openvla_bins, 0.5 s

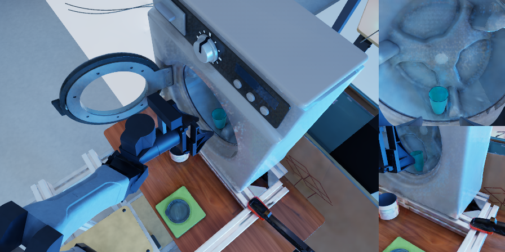R 33 5 704, 80 -45 40, 60 60 -52, 57. Camera 791, 0 -46 -89

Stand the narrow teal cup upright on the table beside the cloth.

151 117 141 128 129 128 204
